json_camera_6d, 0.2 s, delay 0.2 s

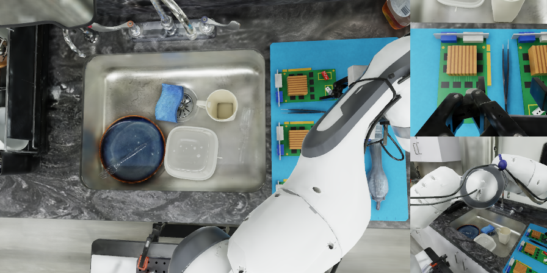R 285 -59 758, -44 5 90, 2 -100 7, 58. Camera 865, -13 -8 -99
{"arm": {"position": [0.285, -0.059, 0.758], "rotation": [-0.899, -0.042, -0.437, 0.015, -0.998, 0.066], "gripper": 0.058}}

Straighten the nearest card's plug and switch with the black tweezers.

{"arm": {"position": [0.287, -0.064, 0.765], "rotation": [-0.887, -0.064, -0.458, 0.034, -0.997, 0.074], "gripper": 0.058}}
